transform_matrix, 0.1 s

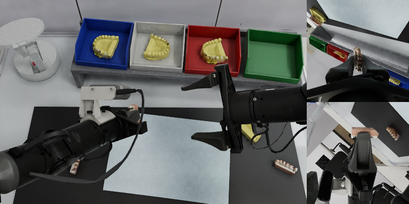R 277 -77 222, 19 84 -50, -76 -20 -62, 92. L 309 49 150, 59 -54 -60, 30 84 -46, 15. Camera 1 -1 770, 48 0 -88, -2 -100 -1
right matrix: 0.624 -0.757 0.194 0.277 -0.501 -0.197 0.842 -0.077 -0.599 -0.623 -0.503 0.222; gripper: 0.092
left matrix: -0.749 0.296 0.592 0.309 -0.098 0.835 -0.541 0.049 -0.655 -0.464 -0.597 0.150; gripper: 0.015

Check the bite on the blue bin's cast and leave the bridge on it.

left matrix: -0.723 0.436 0.536 0.291 -0.188 0.623 -0.759 -0.006 -0.665 -0.650 -0.369 0.188; gripper: 0.000
